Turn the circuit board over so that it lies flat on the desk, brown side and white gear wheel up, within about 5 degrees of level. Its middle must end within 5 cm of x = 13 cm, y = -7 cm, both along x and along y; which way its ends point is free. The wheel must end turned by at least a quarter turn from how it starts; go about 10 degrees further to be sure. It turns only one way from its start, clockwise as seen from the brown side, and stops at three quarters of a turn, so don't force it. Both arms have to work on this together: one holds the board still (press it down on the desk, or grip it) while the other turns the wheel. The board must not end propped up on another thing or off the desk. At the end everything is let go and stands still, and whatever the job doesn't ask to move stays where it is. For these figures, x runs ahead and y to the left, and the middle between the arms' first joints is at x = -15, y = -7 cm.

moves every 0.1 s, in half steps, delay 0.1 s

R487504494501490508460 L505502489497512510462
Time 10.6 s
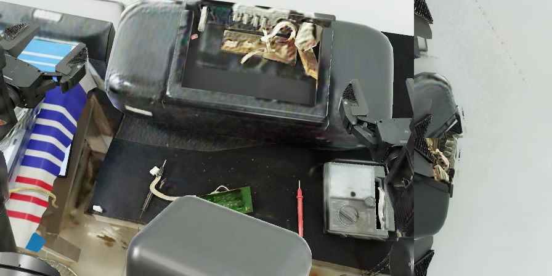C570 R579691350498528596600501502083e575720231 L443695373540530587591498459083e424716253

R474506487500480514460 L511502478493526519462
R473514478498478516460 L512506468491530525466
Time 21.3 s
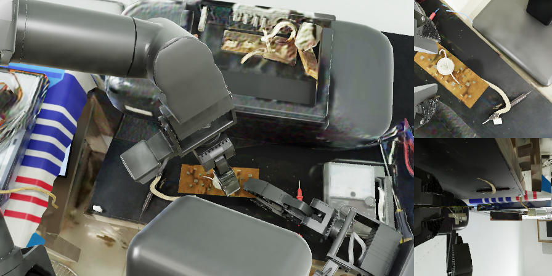C570 R523731311414515549487401508003e588712205 L511721313514599493450513586046e436616316

L504502497
hold
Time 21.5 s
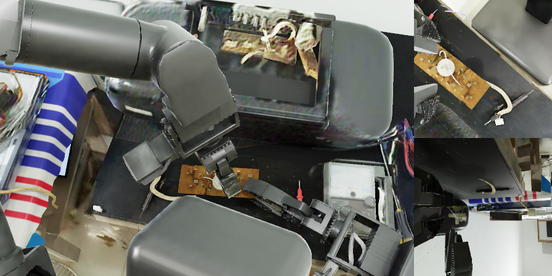C570 R523731311414515549487401508003e588712205 L512722313514599493451513586046e436616316

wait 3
L501516496498496502500
L501526494498494502500
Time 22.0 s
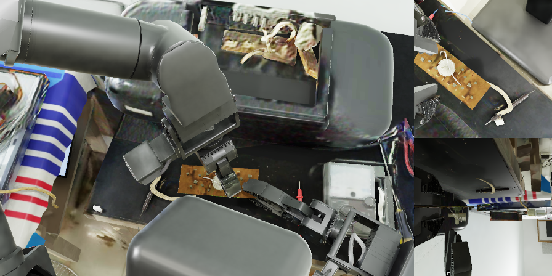C570 R523731311414515549487401508003e588712205 L512722313514599492450514585046e437617316

L497530492498494502500
L497524494
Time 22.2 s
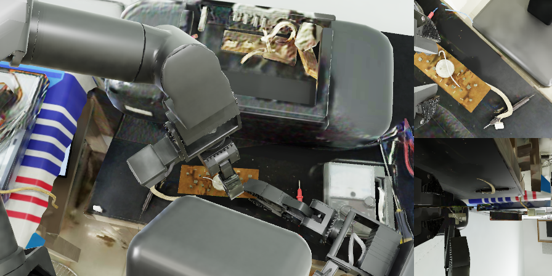C570 R523731311414515549487401508003e588712205 L513724313514599492448514584046e438618317

L497520494500496500500
L499518496
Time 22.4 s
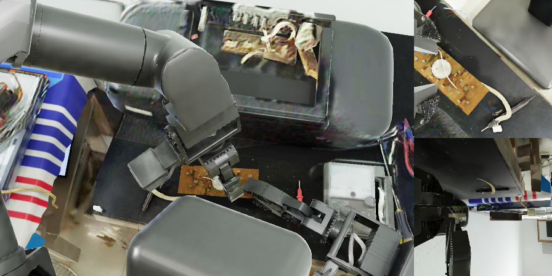C570 R523731311414515549487401508003e588712205 L513727312514599492447514584046e438619317

L497518496498496502500
L498516498
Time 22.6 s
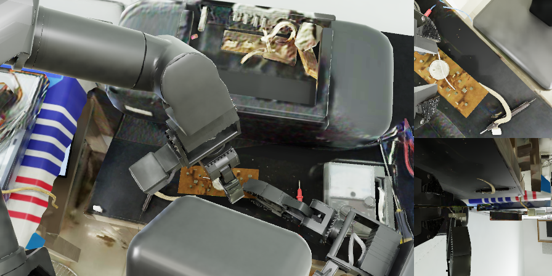C570 R523731311414515549487401508003e588712205 L513728311514599492446514583046e438620318

L500514498
L500510500
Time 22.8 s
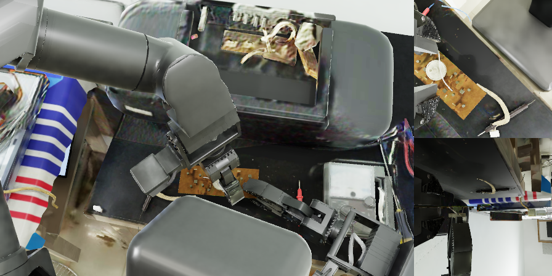C570 R523731311414516549487401508003e588712205 L513730311513599492445514583046e438621318

L498506500
L496504503500498500477
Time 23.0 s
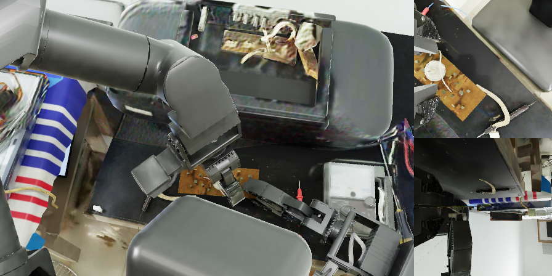C570 R523731311414516549487401508003e588712205 L513730311513599492445514583046e439621318

L496502503500498500477
L496502501500498500482
